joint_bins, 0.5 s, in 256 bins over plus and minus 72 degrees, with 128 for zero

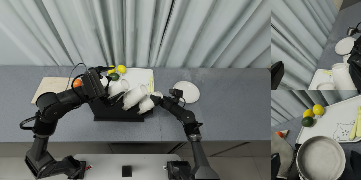R joints 0 68 -53 65 34 -34, 330 -170 205, 75 52 -40, 26 -79 -55, 91. L joints -41 81 -126 -10 63 43, 232 34 474, 62 -75 -23, -70 -39 -60, 87. Camera -82 -27 883, 56 -2 -83, 1 -100 3

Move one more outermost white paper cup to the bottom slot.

92 125 113 125 168 127 221 128 128 128 128 128 128 212
